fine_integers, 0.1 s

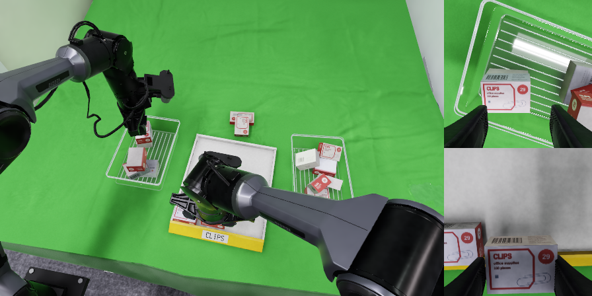R 216 9 72, 11 1 -99, -7 -100 -1, 51. L 410 217 105, 3 -2 -100, -95 -31 -2, 48. Camera 12 -38 689, 51 8 -85, 15 -99 0
21629,916,7179,-31243,1073,-1782,5130,40966,21664,10519,-25404,18466,-662,4810

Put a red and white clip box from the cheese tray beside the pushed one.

22357,1170,7080,-31275,1195,-2566,4042,41569,22375,9837,-25197,18299,-362,4928
